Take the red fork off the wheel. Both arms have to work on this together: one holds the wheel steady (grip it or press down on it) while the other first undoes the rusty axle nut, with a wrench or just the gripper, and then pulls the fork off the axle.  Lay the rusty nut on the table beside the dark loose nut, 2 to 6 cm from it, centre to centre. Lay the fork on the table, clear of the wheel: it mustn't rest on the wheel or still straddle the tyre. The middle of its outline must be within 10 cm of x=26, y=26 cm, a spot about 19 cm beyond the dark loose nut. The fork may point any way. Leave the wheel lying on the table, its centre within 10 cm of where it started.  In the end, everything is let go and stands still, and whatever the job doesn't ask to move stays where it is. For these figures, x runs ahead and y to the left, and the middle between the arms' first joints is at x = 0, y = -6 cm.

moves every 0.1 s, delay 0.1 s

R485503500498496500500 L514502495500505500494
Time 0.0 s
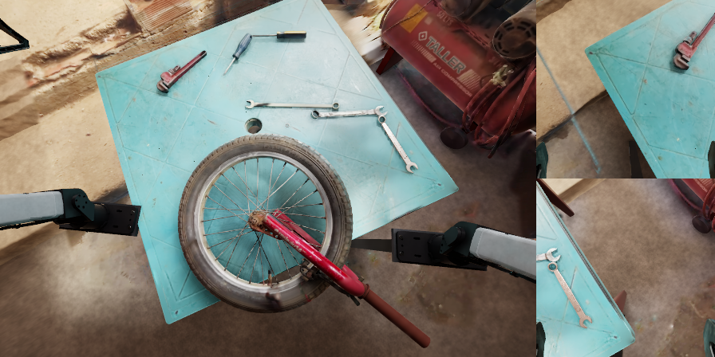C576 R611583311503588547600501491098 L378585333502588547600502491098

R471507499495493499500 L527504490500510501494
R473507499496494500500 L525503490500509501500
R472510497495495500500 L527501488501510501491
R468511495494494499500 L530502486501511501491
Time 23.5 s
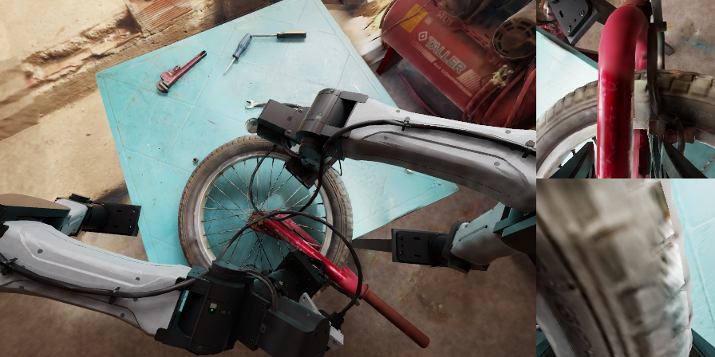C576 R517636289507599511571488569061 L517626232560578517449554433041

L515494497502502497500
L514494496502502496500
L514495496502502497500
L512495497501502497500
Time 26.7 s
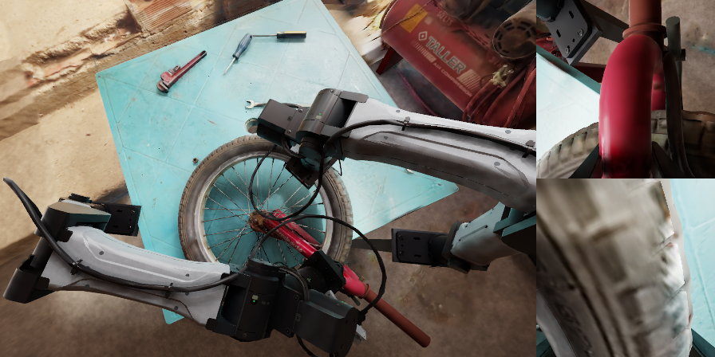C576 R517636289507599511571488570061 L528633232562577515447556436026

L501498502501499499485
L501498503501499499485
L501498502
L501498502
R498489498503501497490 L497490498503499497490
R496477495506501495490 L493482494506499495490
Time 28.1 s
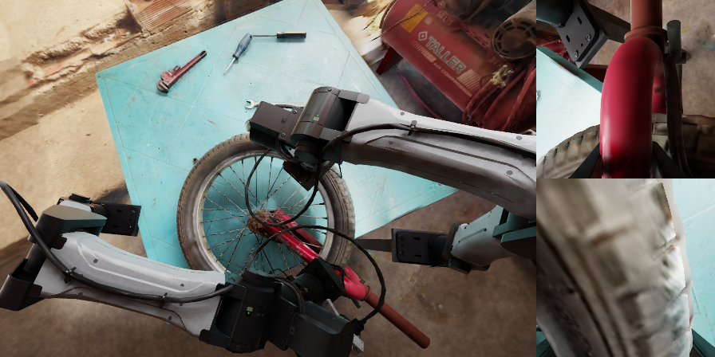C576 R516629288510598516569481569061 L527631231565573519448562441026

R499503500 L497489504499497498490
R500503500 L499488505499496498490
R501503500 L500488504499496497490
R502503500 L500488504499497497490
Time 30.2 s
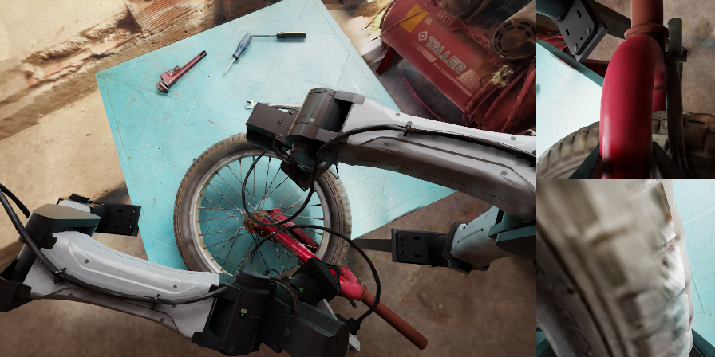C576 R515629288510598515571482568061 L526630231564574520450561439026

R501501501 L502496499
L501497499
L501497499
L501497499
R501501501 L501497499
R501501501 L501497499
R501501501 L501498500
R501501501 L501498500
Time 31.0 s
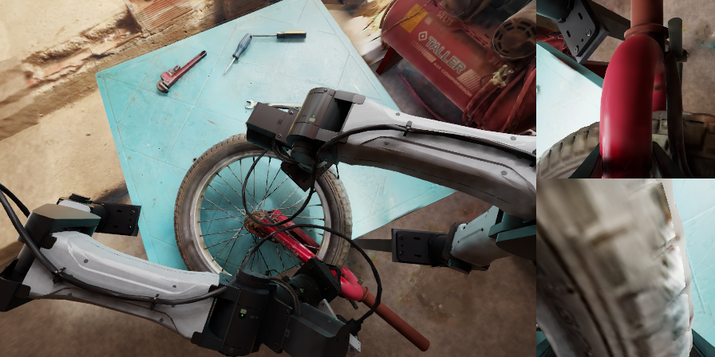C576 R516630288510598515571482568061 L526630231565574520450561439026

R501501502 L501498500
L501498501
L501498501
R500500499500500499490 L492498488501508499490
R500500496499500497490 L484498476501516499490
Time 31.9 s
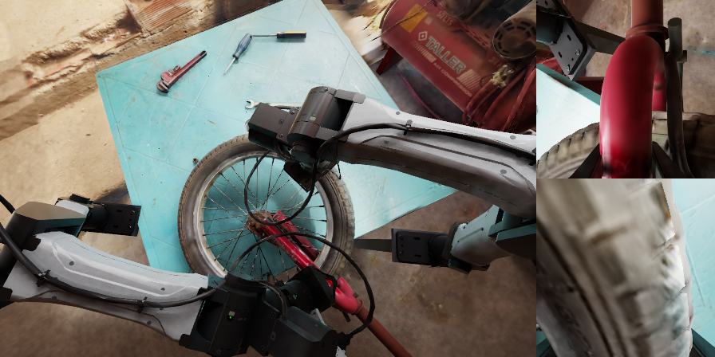C576 R518630287513598512572482567061 L522630224568573508440562449026

R492501495498498498490 L468499472500520501490
R491502494497498498490 L464498470499522501490
R491502493496499497490 L457498468499526501490
R492505491495498497490 L454499465499528502490
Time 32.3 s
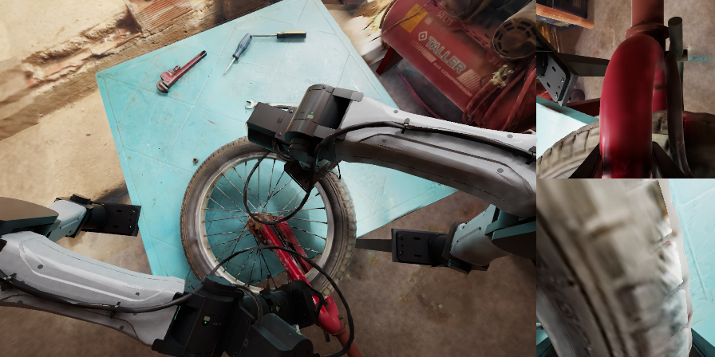C576 R518629286515598509573483566061 L514630217569573495431563463026

R492506491495498497490 L451500467498530502490
R493506491495498497490 L450499469498531502490
R494505492496498498490 L449499471497531502490
R494505493497498498490 L449499476496531502490
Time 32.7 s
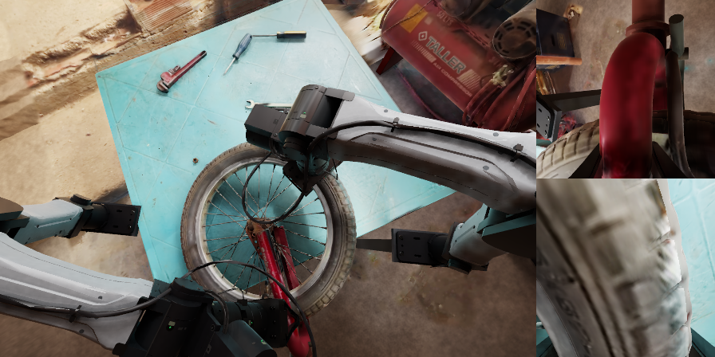C576 R517631283516599503574486566061 L503630209564574480424562482026

R494506494497497498490 L448499481496531501490
R494508494496497498490 L447499484495531502490
R493510494495497498490 L446499487495532502490
R493511493495496498490 L445498488494532502490
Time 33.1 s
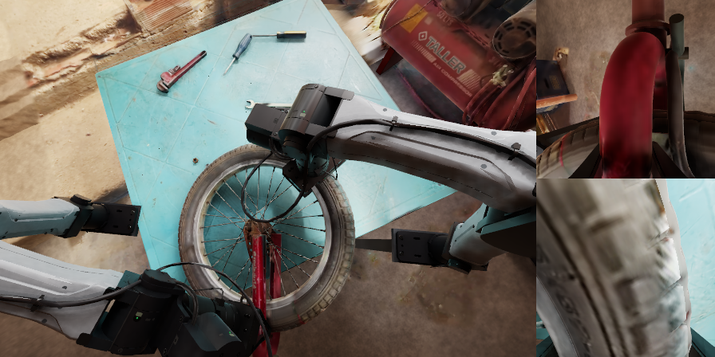C576 R517631282515599498575490565061 L489629206556575464421561504026

R493512493495496498490 L445499492494533502490
R494512494496495498490 L445499495493533503490
R498511503500497496490 L452497485488529505490
R503511512505498494490 L459494474484524507490
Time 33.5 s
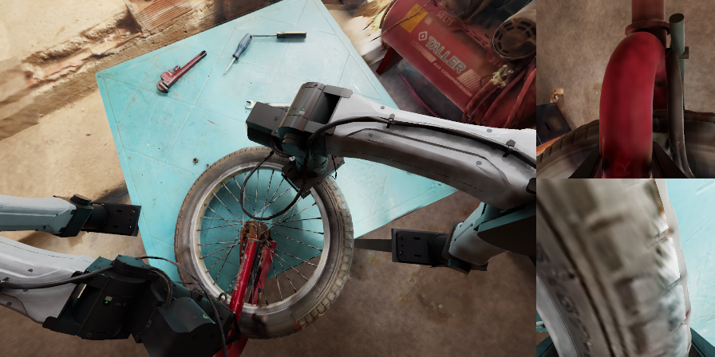C576 R516632280513599493576495565061 L475628205543576452424560527026

R509510525511501491490 L461492465480520509490
R516508537516505489490 L456490457477521512490
R522507549521508486490 L454489455476522513490
R529505559526510484490 L452487454475523513490
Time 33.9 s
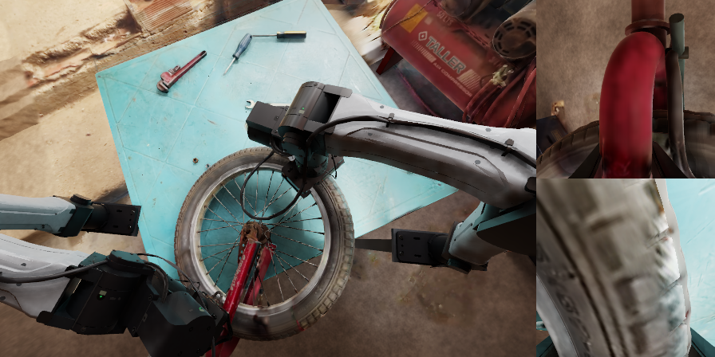C576 R516632280513599492575495565061 L473628205540576449426560531026

R529504560527510484490 L452487453474523514490
R532503565528511483490 L441482443472525515490
R532503563527511483490 L440482441472525516490
R531503561527511483490 L440482441472525516490
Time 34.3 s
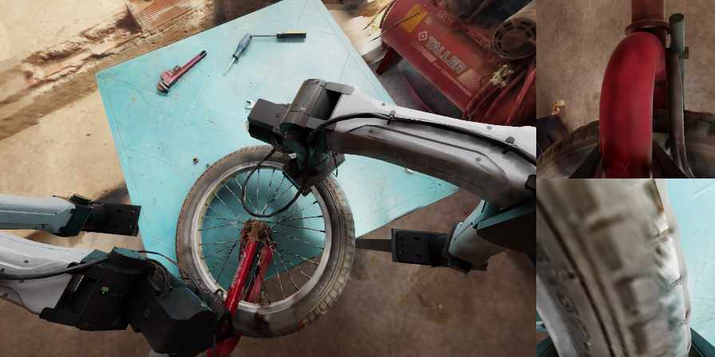C576 R517632281513599492575495565061 L473628206540576449426560531026

R530503561527511484490 L441482441472525516490
R530503561527511484490 L440482441472525516490
R531503561527511483490 L440482441472525516490
R531503561527511483490 L440482441472525516490
R530503561527511484490 L440482441472525516490
R530503561527511484490 L441482441472525516490
R531503561527511483490 L440482441472525516490
R531503560527511483490 L440482441472525516490
R530503561527510484490 L441482441472525516490
R530503561527510483490 L441482440472525516490
R531503560527511483490 L441482440472525516490
R500500500500500500490 L500500500500500500490
hold
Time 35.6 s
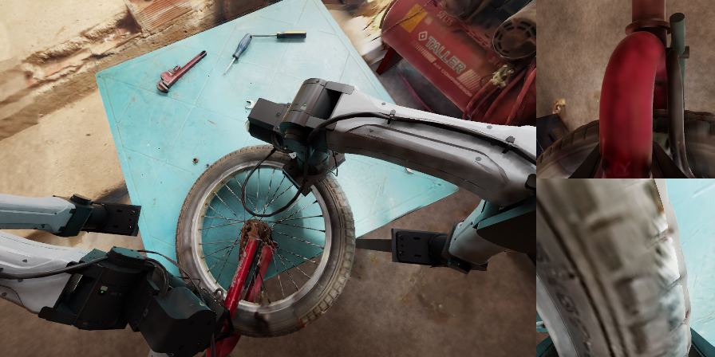C576 R517632281513599492576495565061 L473629207541576450426560531026

R501501503 L497499495
R501501503 L495497490495503502490
R501501502 L494496488494504502490
L493496487493504502490
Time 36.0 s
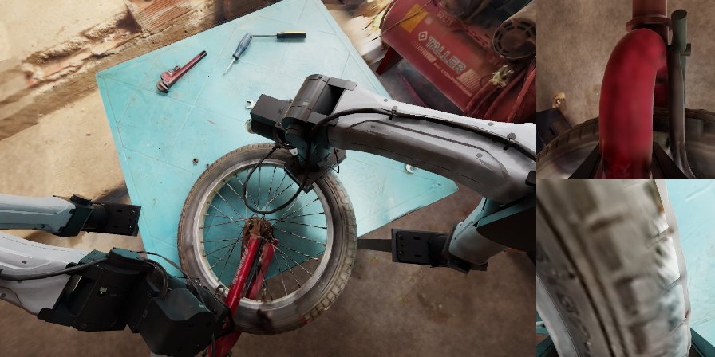C576 R518632283513599493575495566061 L474629208543577453427560533026

L493496487493504502490
L493496487493504503490
L494496489494503502490
L495496489494503502490
L495496490494503502490
L495497491494503502490
L495498492495503502490
R500499502 L495498493495502502490
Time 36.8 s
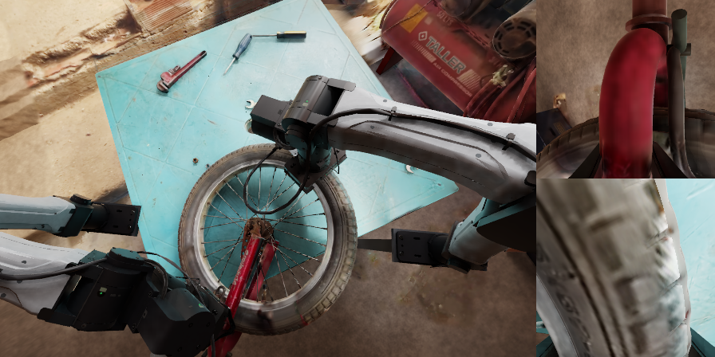C576 R518632282513599492575495566061 L474629208543577453427560532026

R500499503 L495498493496502502490
R500499503 L495499494496502502490
R500499504 L496499494497502502490
R500499504 L496500495497502502490
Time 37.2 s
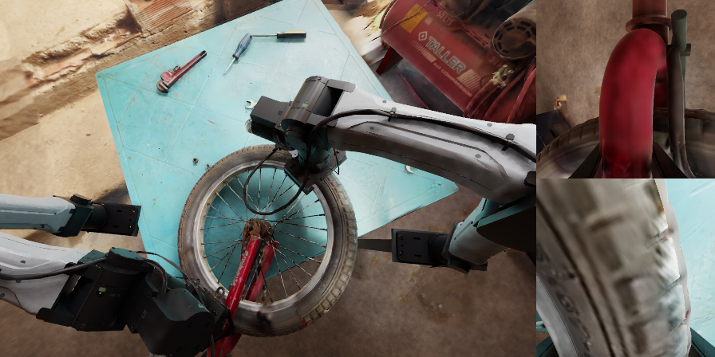C576 R518632282513599491575495566061 L474628207542577452427561532026

R500499505 L497500496497502502490
R500499505 L497500496498501502490
R501499505 L497500497
R500499505 L498500497
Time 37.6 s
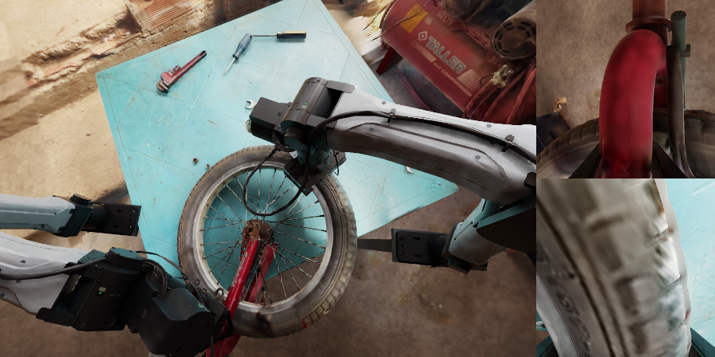C576 R518632281513599491575496566061 L473628207542576450427561532026

R500499504 L498500497
R500499504 L498501498
R500499504 L499501498
R500499504
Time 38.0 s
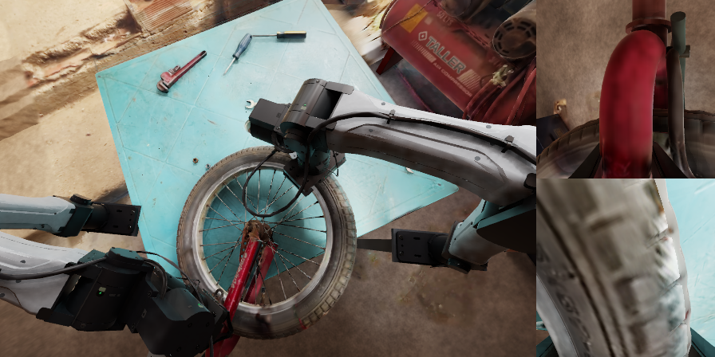C576 R517632281513599491575496566061 L473628206541576450427560531026

R500499505
R501499505
R500499505
R500499504
R500499504
R500499504
R500499504
R500500504
R501500503
R501500502
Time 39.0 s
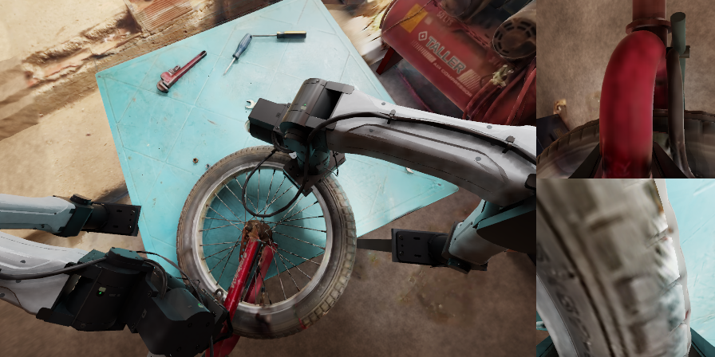C576 R517632281513599492575495566061 L473628206541576450427560531026

R502501502
R501501503
R502501502
R502501502
R502501502
R502501502
R502501502
R502501501
R502500501
R506501512505503497490 L489498491495505503490
R511502523509505495490 L478496482491510505490
R513504528510506493490 L464494481488515507490
R515506533512506491490 L449493479486520509490
R516508536513506490490 L439491478484523510490
R518512535512504488490 L428491481482529510490
R520515534511501487490 L421491482479534512490
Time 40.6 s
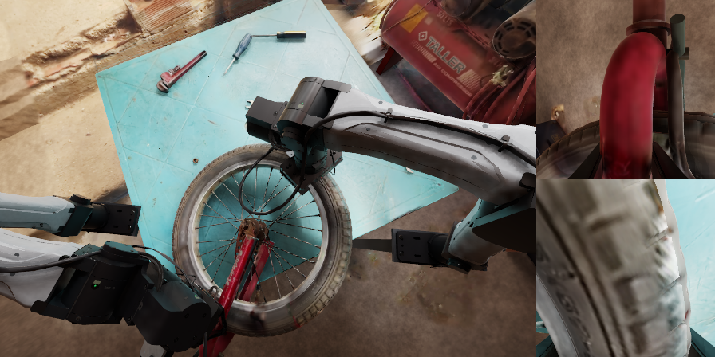C576 R515632282512599491577496564061 L469628208538576447427559533026

R522514535512499486490 L429492478480532511490
R526512534512497485490 L437492474480529509490
R532512536512495483490 L436490469477532511490
R535512539513494481490 L428487468474537513490
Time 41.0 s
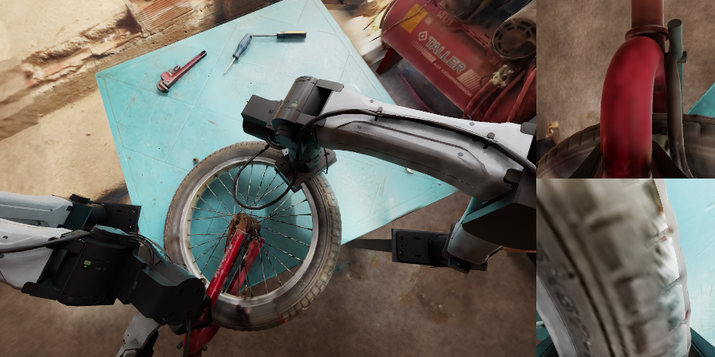C576 R512634282509599490580498560061 L462628211529575441427557537026

R536512539514494481490 L432486467474535512490
R547509549516493479490 L427480457472533512490
R548508549516492479490 L432479455473530511490
R548508548516492479490 L434480456474528511490
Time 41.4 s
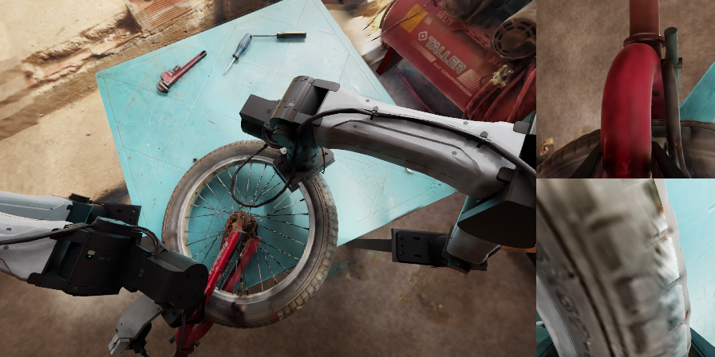C576 R512634283509599490581498558061 L458628211521574437427555541026

R546508546516493479490 L438481461475526510490
R552506550517495478490 L435477462475524512490
R500500500500500500490 L500500500500500500490
R500500500500500500490 L500500500500500500490
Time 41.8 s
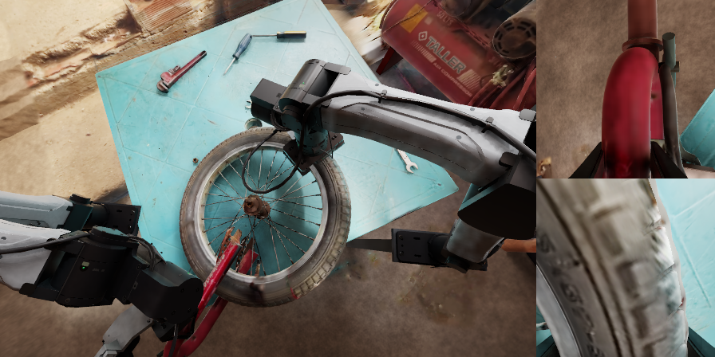C576 R519634294516599500579487560060 L455626206517572432426555539026

R500500498 L496501499499503499490
R499501497 L497502501500504498490
R499501497 L496502501501505498490
R499501497 L496503501501506497490
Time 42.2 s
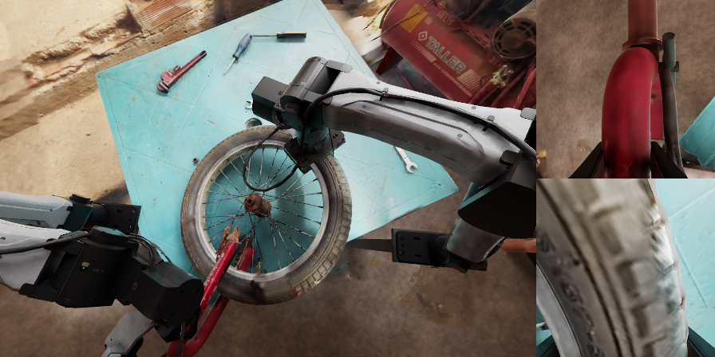C576 R519634294517599500579486559060 L456625206518571432424554536026

R500501497 L496503501501506497490
R501497496501499499490 L495506493502506496490
R504492494503498499490 L495510485503505496490
R507493492502497499490 L495513479503504496490
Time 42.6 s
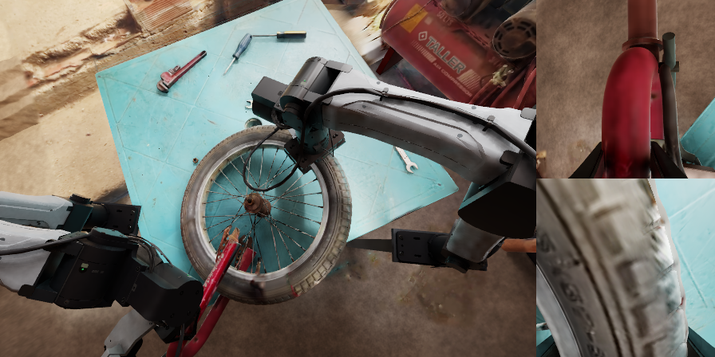C576 R519634294517599501579486559060 L455625205518571432424554537026

R512495490501496500490 L496517479504502497490
R514499488498495501490 L495522476506501498490
R516503487495495501490 L494528473508500499490
R514502487494495501490 L497531484509499500490
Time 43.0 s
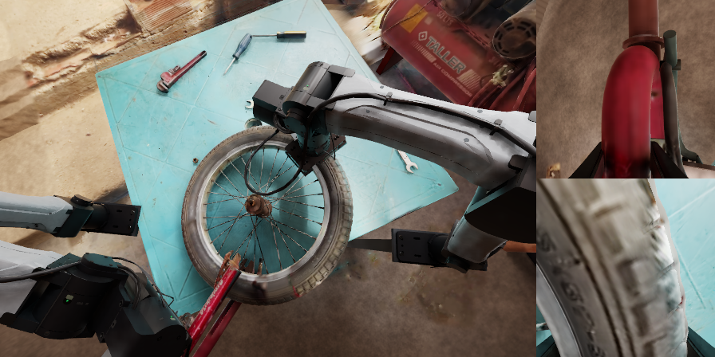C576 R519634294516599504579485560060 L453623193517567428429559538026

R513505486491494501490 L500534486511496501490
R512507484489495502490 L504535485513494500490
R511506484489496503490 L511534489513492498490
R511503482489497502490 L509533485513492498490
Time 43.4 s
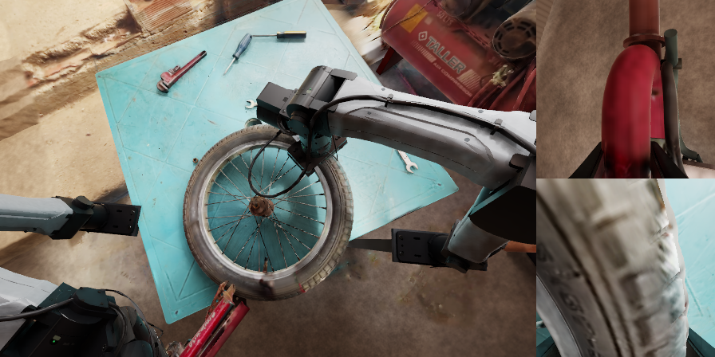C576 R520636295516599504577485563060 L447624180511566426431559542026

R511501482490497501490 L510532483513492498490
R510499482490497501490 L512533484514491497490
R510499482490497501490 L512532482513492496490
R510499482490496501490 L512531480513492495490
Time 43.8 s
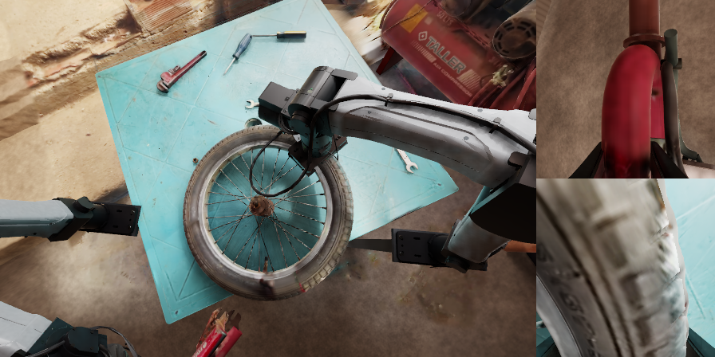C576 R521637295515599503577486563060 L442624169507567426431557545026

R510499482490497501490 L515530482512491494490
R508499483491496501490 L516521486512491494490
R503498484492496502490 L519514491512490494490
R499498486493495503490 L522510495512490493490
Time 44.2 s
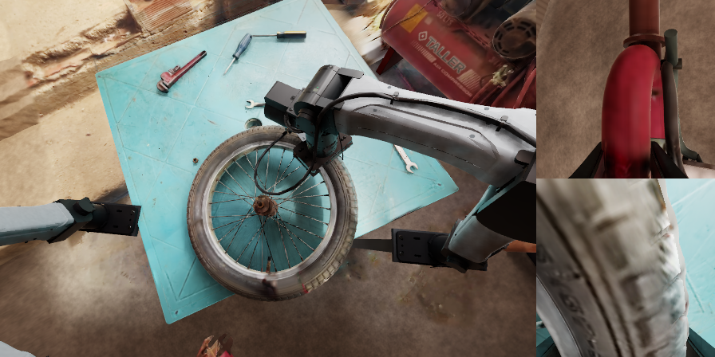C576 R524637294516599501578487561060 L438623158504567426432556547026

R496499487494495503490 L524513499511489492490
R494499488494495503490 L526517505512489492490
R493499489495495503490 L527521510513489492490
R493500489495495503490 L528522513513489492490
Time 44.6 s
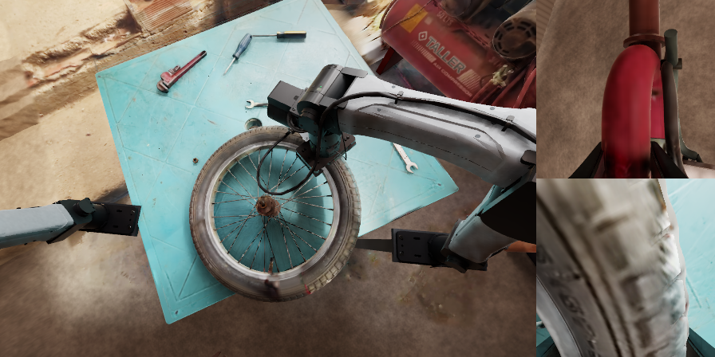C576 R525637293517598500578486561060 L436617153504566425432556547026

R493500491495495503490 L529522512513489492490
R493500492495496504490 L528521511512490492490
R493500492496497504490 L528521510512490492490
R492500492496498504490 L527521511512491492490
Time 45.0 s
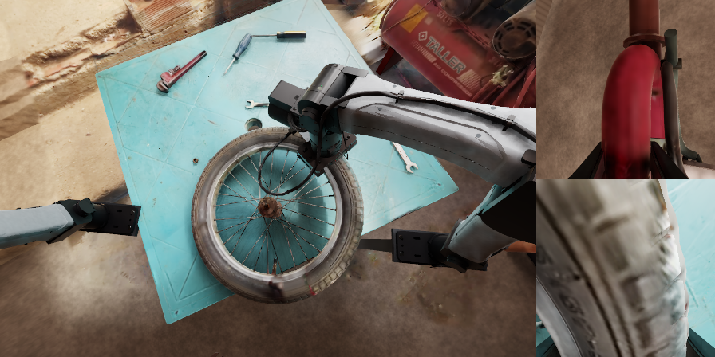C576 R526637293518598500576486563060 L436614152504567426431555547026

R492500492496500504490 L527522511512490492490
R492499493497501504490 L528526511512490491490
R492499494497502504490 L528529511512490491490
R492499495498503504490 L528530512512490492490
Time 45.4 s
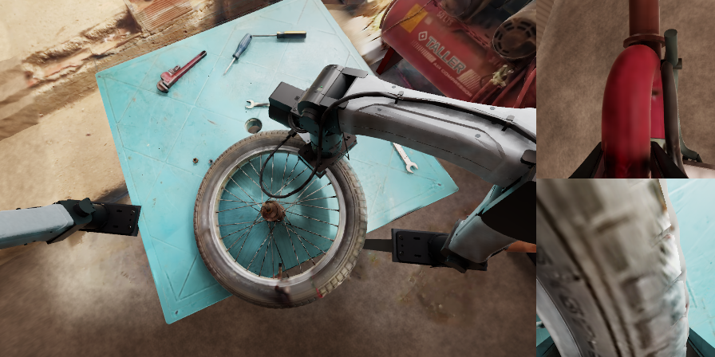C576 R526637292518598498574487567060 L436611152504567426431556547026

R493499496498504503490 L528531513512490492490
R493499498499504503490 L529530513512490492490
R494499499499504503490 L528531513512490492490
R494499499499504503490 L528528513511491492490
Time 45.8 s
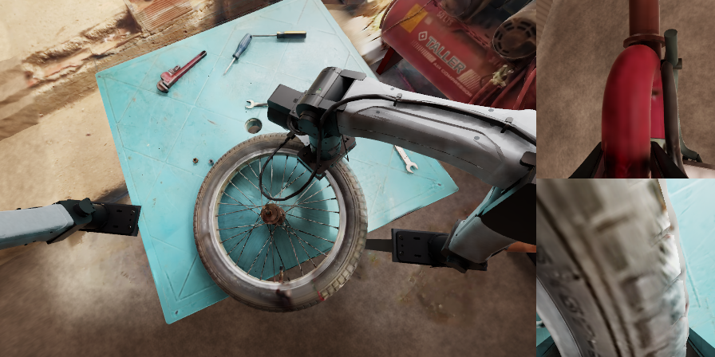C576 R526637291518598498573488568060 L437613152504568427431555547026

R495499499499504503490 L523521512510492492490
R495499499499504503490 L519514511508493492490
R495499500499504503490 L516508510506494493490
R495499500499504503490 L512506508504495495490
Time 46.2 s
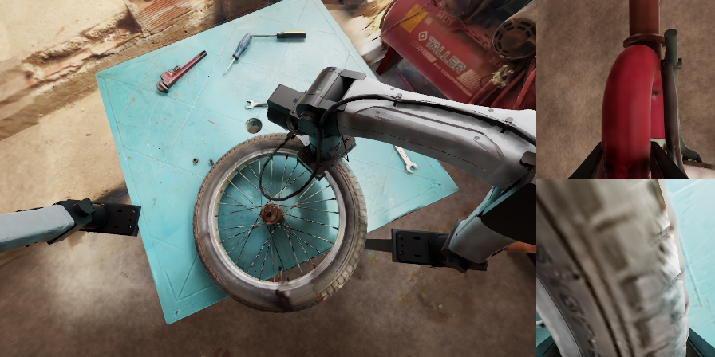C576 R525637291518598497573489567060 L440617153509572432431554548026

R496499500499503502490 L508505506503497497490
R496498500499502502490 L504505504502498498490
R496499500 L501504503
R496499501 L499504502
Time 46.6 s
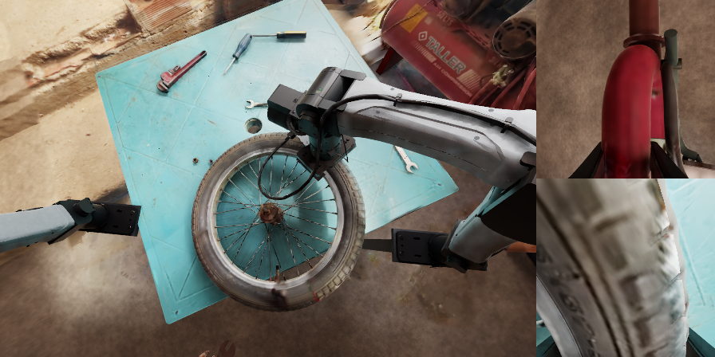C576 R525637291517598497575489565060 L443618155515574434432556547026

R497498500 L498503501
R497498500 L498502501
R496498500
R496499500
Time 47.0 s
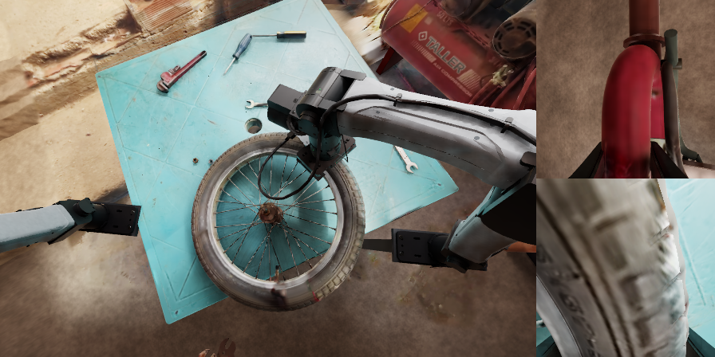C576 R525637291517598497575489565060 L443619155515574434432555547026

R496499499
R497499499
R498500498
R498500498
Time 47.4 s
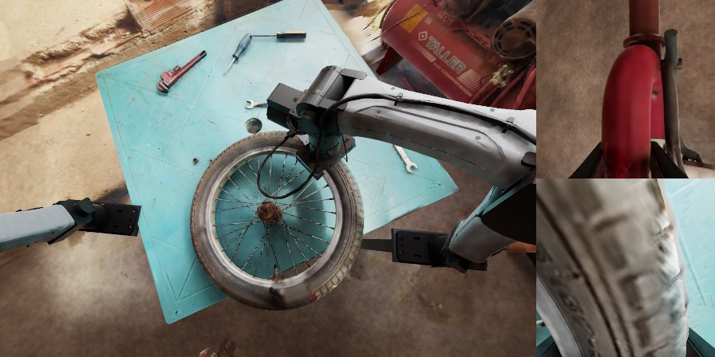C576 R525637291517599497576489564060 L443619155515574435432555548026

R499501498
R499501498
R499503498497499502490 L498490507498495502490
R500505498496500502490 L498481513497489503490
R501508497495500503490 L497468522495482505490
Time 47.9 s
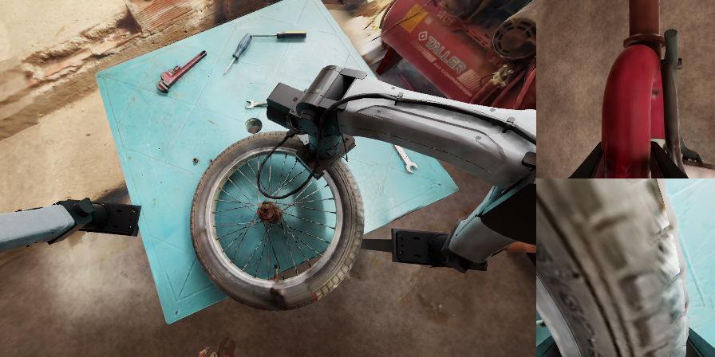C576 R525637291517599497575489566060 L442621156515575435430554546026

R502510498494501504490 L499453527492477504490
R503510497493502503490 L500454522492481503490
R507512493491503502490 L502456524492479504490
R508514491490503502490 L503463529493477506490
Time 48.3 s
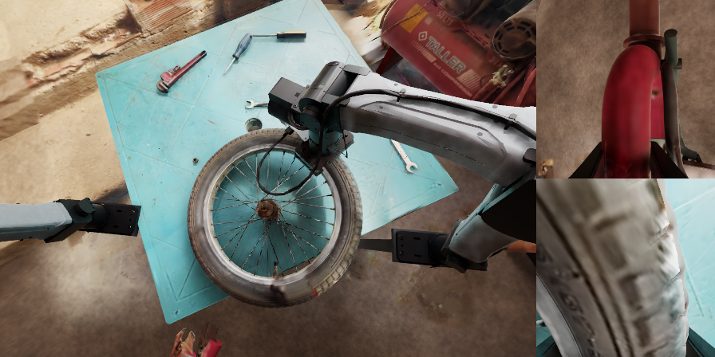C576 R524637294513599498575492566060 L441610162523572434422554532026

R507514489490502501490 L504475526495480506490
R507516488489502502490 L507475530493479506490
R507517487489502502490 L508473534492477507490
R507517487489502502490 L507477529493481506490
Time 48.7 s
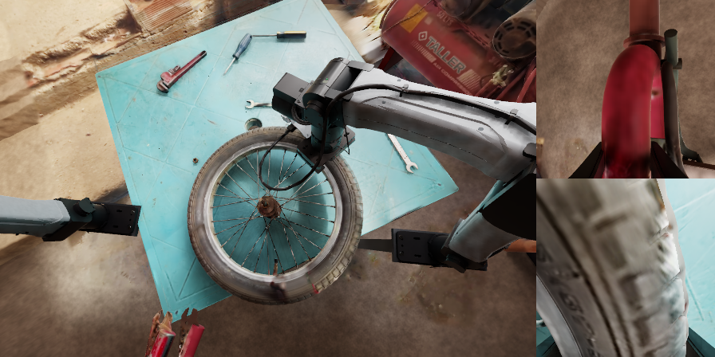C576 R524638295511599496575494566060 L441603169530570435415550515026

R508517487488503501490 L508475532492479506490
R508517487488503502490 L509475535491478507490
R507517486488503502490 L507481531493481506490
R507518485488503502490 L509482534492480506490
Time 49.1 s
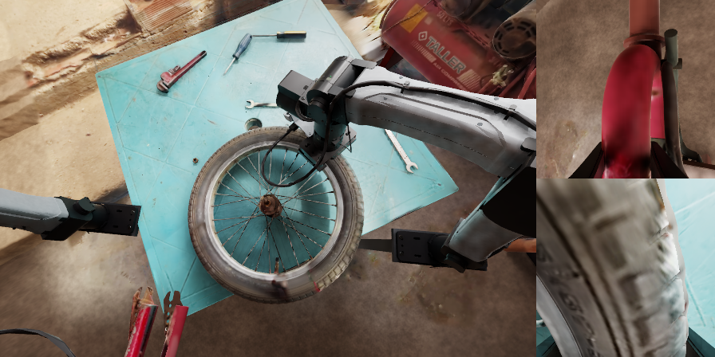C576 R525640296509599493576497565060 L442597179537568436411544496026

R507519485487502502490 L511483537491480507490
R506518484487502502490 L509487533492482507490
R506518484487502502490 L509486535491482507490
R505519483486503502490 L508486536490482508490
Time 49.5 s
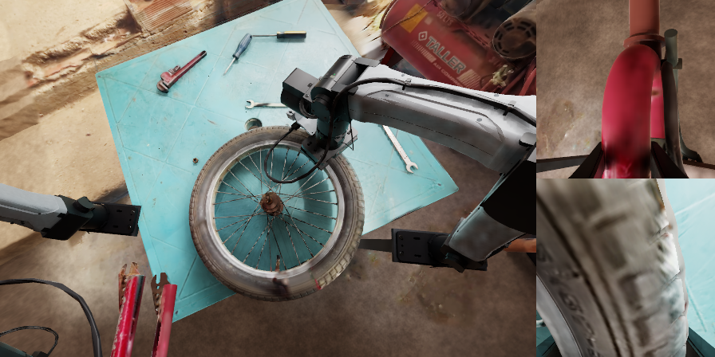C576 R526641296508599492576500565060 L445593189544566439411538476026

R505519483486503502490 L506488532491484507490
R505518482487503501490 L507488534491483507490
R505518481487502501490 L508489536490482508490
R505517481488502500490 L506492533491484508490
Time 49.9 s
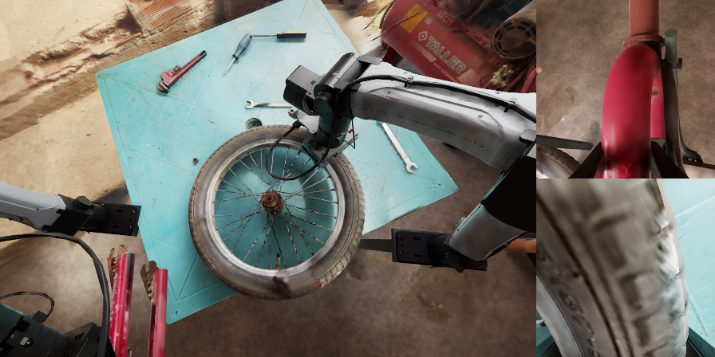C576 R526641297506599490576502565060 L447589200551564442414531459026

R505517481488502500490 L507492535491483507490
R504516481488502500490 L506492535490483507490
R503513482489502501490 L504494532491485507490
R498509485490502502490 L504494533490484507490
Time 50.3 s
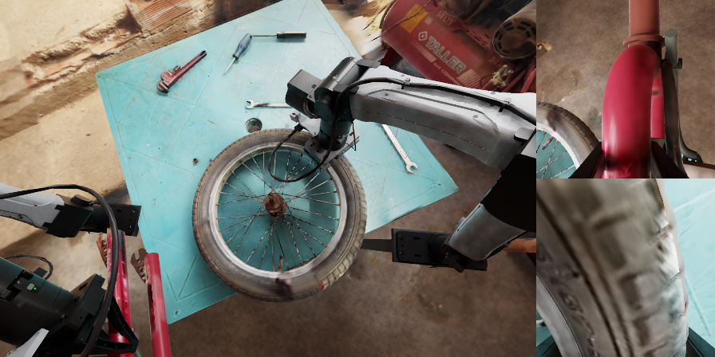C576 R528644296507599487576503565060 L450587213558563448422522441026

R496506487492502502490 L504494535489484507490
R495505488493501502490 L503495531490486506490
R495505488493501502490 L503495532490485506490
R495504489493501503490 L502496533489484506490
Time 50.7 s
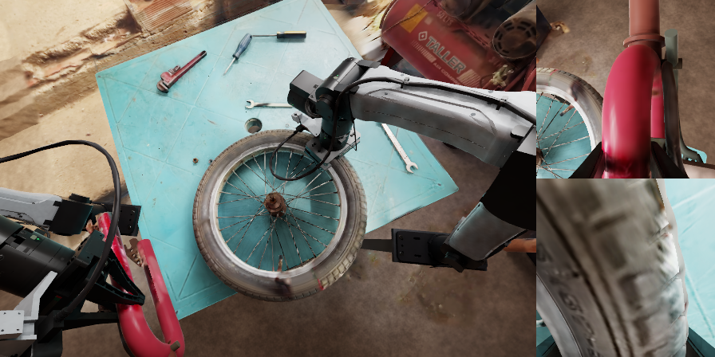C576 R528645295507599485577504563060 L452585226564562454434514427026

R495503490494501502490 L501497529490486506490
R496502491495501502515 L500497531490485506490
R496502492495500502515 L500497533489485506490
R497502493497500501510 L500497528489487505490
